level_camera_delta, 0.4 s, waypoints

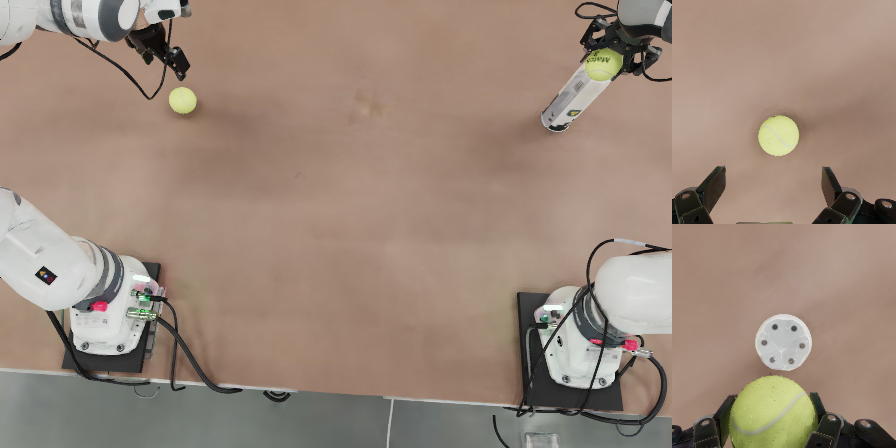R 571 807 615, 1 100 2, 81 0 -58, 66. L -386 913 676, -1 100 0, 88 1 -47, 85. Camera 1071, 1 95 31, 100 -1 0

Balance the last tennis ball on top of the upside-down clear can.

R514500504499505501461 L500500500
